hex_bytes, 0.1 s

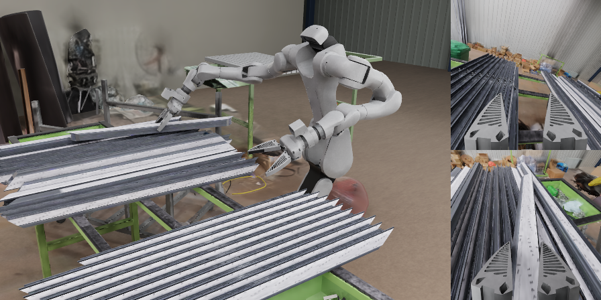R -368 739 2407, -62 77 -14, -32 -8 95, 75. L 124 621 1565, -88 35 -33, -44 -33 83, 119. Camera 955, 0 34 94, 100 0 0

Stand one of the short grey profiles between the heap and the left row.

88180F75B800800800B64800800800800800800024
